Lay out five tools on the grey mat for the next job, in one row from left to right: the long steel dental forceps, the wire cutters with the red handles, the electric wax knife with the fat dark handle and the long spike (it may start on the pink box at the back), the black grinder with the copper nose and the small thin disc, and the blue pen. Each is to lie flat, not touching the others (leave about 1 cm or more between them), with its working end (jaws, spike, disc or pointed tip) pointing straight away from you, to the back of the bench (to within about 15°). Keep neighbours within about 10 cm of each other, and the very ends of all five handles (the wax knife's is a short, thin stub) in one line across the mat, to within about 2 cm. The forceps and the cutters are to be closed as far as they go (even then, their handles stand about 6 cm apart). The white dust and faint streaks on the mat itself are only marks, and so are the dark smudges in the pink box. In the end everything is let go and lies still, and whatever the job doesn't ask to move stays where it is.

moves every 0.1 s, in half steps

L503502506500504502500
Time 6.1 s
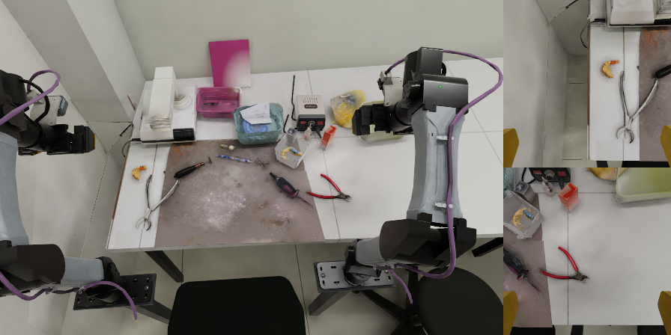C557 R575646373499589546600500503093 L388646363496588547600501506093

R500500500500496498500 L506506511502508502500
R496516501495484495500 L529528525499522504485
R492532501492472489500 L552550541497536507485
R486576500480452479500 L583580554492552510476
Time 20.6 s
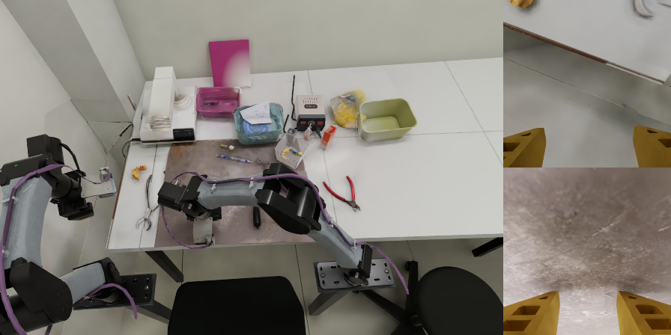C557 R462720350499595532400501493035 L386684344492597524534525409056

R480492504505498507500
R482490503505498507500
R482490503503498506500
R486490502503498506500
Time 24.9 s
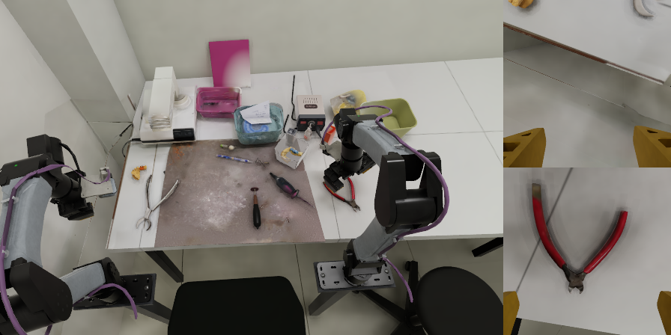C557 R571703368518598498585485551092 L386684344492597524534525409056

R517502479499526508500
R500502480499516508500
R498502480497512507500
R498502480497512507500
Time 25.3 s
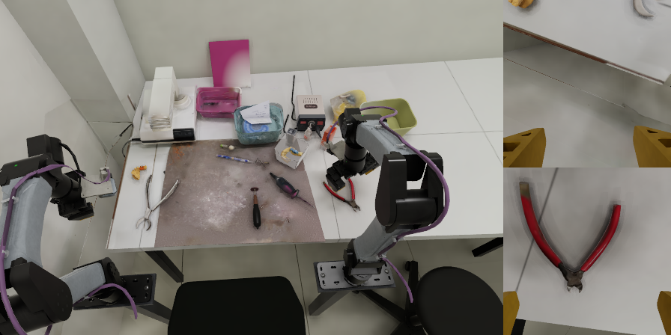C557 R572703368517598497587486547092 L386684344492597524534525409056

R498502480497510507500
R498502480497510507500
R499502482497508505500
R499500484498506502500
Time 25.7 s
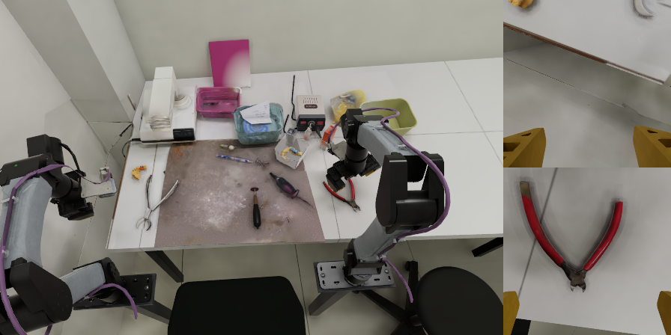C557 R572704367515599497589488544092 L386684344492597524534525409056

R500500488
R500500490
R501500494
R501500496
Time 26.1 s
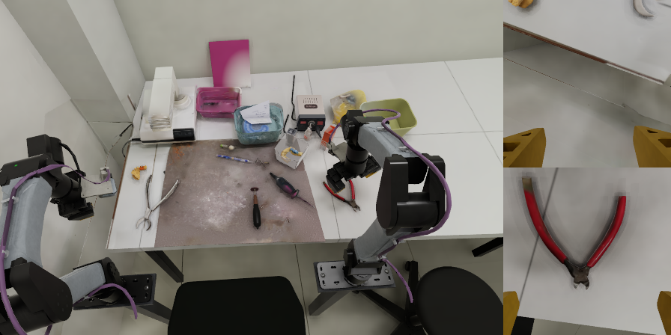C557 R572703366515599496590488543092 L386684344492597524534525409056

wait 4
R500508500496500501500
R502516500494500501500
R502542498480502500500
R501564496469500499500
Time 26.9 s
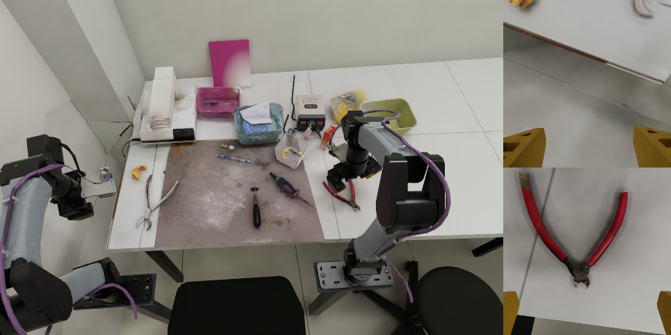C557 R573706365515599492590490543092 L386684344492597524534525409056

R500566498469500499500
R499556504474500501500
R500542512482500501500
R499540516484500501500
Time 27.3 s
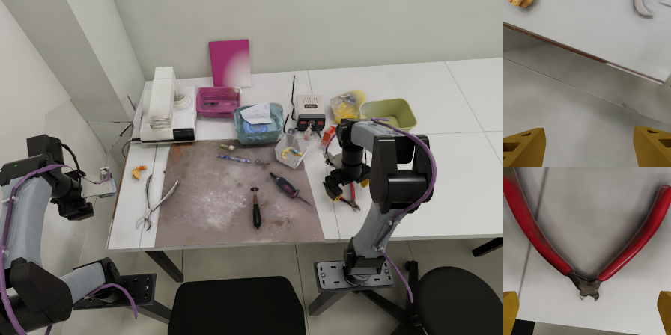C557 R573715363515596477590496544092 L386684344492597524534525409056

R498536513486500500500
R498532513488500500500
R499528514490500500500
R499528514490500500500
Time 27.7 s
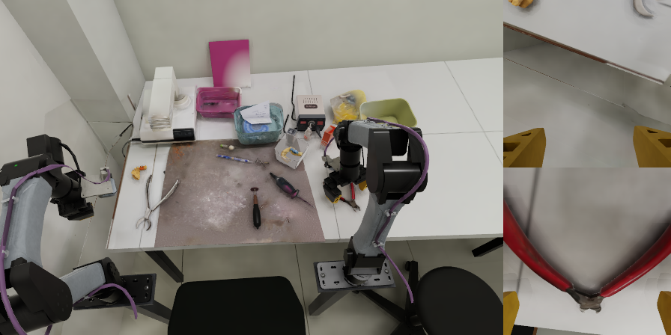C557 R573718363515595471590499544092 L386684344492597524534525409056

R498526513492500501500
R498526513492500499500
R498526513492500501500
R498522513494500501500
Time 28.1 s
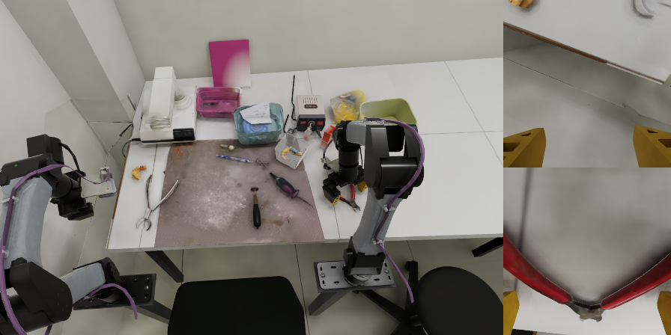C557 R573721363515593468590501544092 L386684344492597524534525409056

R498516513
R498512513
R498512513
R498512513496500501460
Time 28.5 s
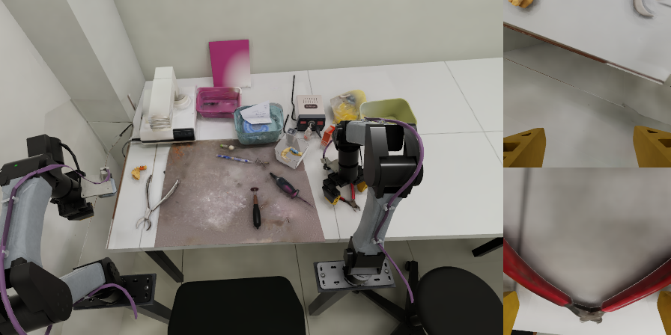C557 R573721363515593468590501544082 L386684344492597524534525409056

R498512513496500501460
R497512507496500501463
R498512500496500501478
R498512500498500500478
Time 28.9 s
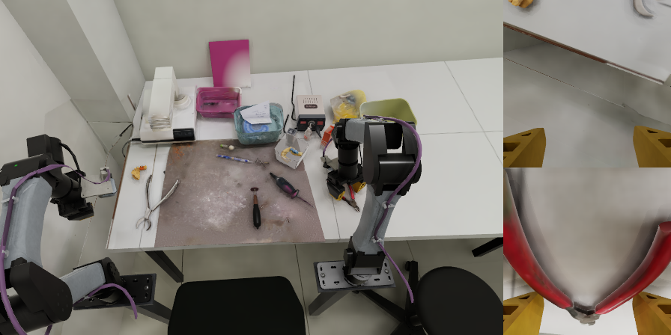C557 R573721365515593466590501543057 L386684344492597524534525409056

R498512500498500502478
R498512500
R498512500
R498512500
R496512501
R498512500
R498512500
R498512500
R496512501
R498512500
R498512500
R498512500
R498512500
R498512500
R496504501504500501490
R496496503508500501490
R496462503523500502490
R498428502539500501490
R494400501547494502490
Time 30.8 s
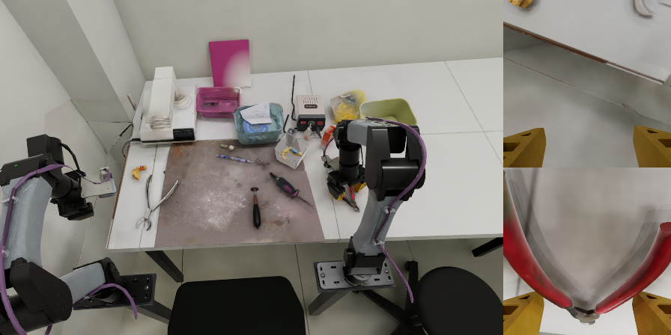C557 R572720364514595471590500543057 L386684344492597524534525409056

R493382505551490499490
R467408498532466498490
R440438480511444496490
R395460468496412491490
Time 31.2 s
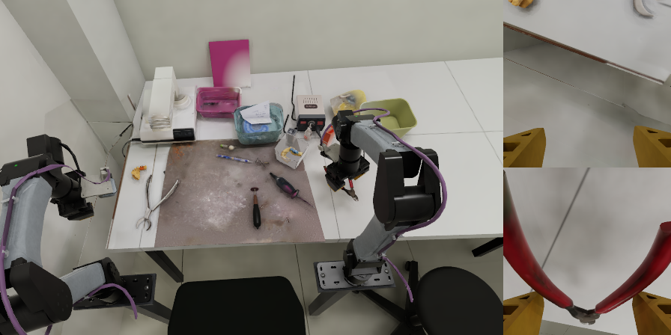C557 R565705366514599494583491556057 L386684344492597524534525409056

R370462464494392487490
R358458467497378484490
R358454477501374484490
R356454489507374482490
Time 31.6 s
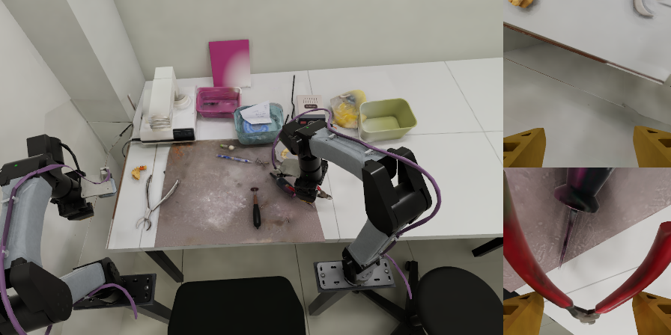C557 R538702360519598501533492594057 L386684344492597524534525409056

R355462496509372480490
R353474494508370478490
R352476492511368480490
R347476495515368483490
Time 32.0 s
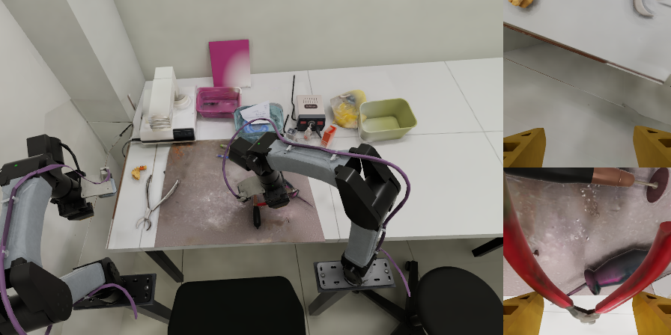C557 R512701356520597515467492594057 L386684344492597524534525409056

R339476498520366486490
R328480502523364490490
R318482502526364495490
R317486500528366499490
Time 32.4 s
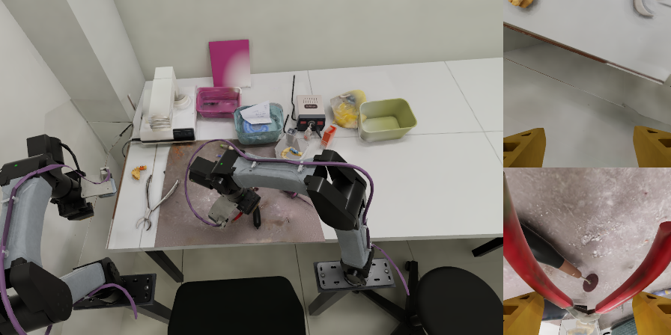C557 R486703353508596528416492553057 L386684344492597524534525409056

R318486496529370503490
R345496497525392502490
R368504499521414502490
R411524504514444498490
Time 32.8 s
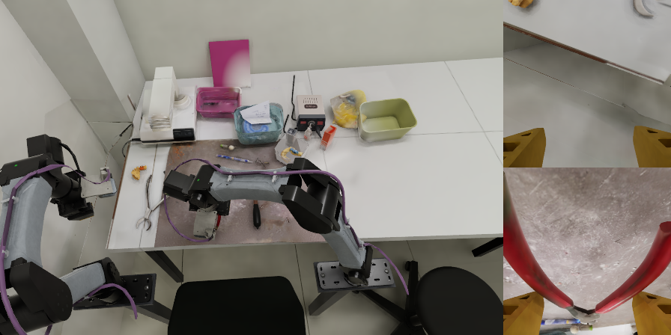C557 R465708350494594533400492505057 L386684344492597524534525409056

R442542504509464494490
R464544502507478493490
R470538501505486493490
R470516501506488499490
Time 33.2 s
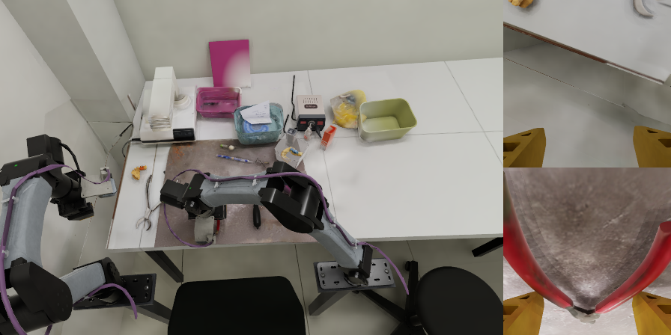C557 R463720351499595531400500497057 L386684344492597524534525409056

R468498502507490503490
R474488501507492505490
R475488498507492505490
R479486498507492505490
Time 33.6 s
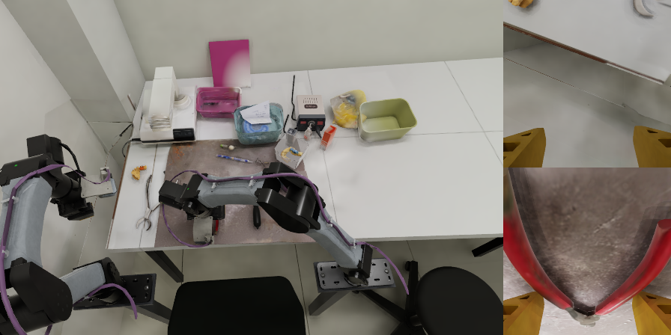C557 R462721351500595531400501496057 L386684344492597524534525409056

R479486498507492505490
R479486498507492505490
R479486498507492505490
R482486499507494505490
R486488502507496505490
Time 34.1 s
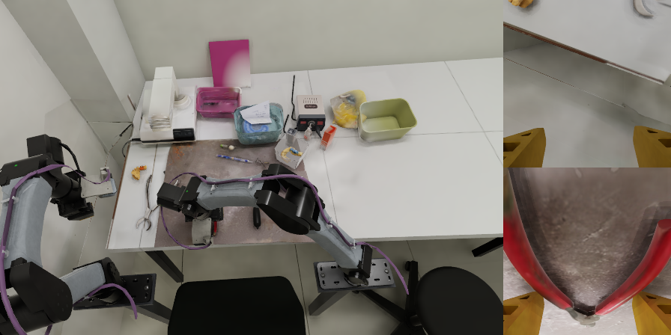C557 R461721350498595532400500494057 L386684344492597524534525409056

R491488508505498503490
R496488509
R497490509
R501492506
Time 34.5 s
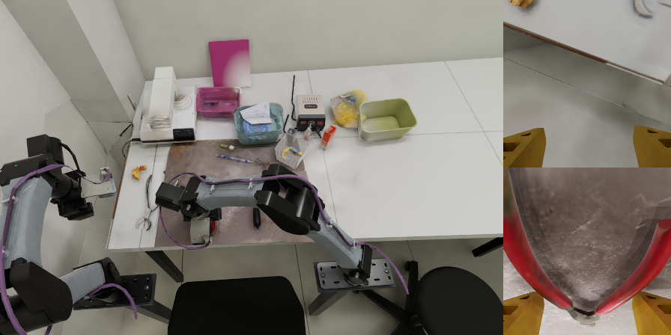C557 R459720350496594533400499492057 L386684344492597524534525409056

R503496504
R503496504
R502496502
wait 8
R502498498
R501498496
R501498494
R501498496
R504498497
R504498497
R504498497
R504498497
R504498497
R504498497500500500516
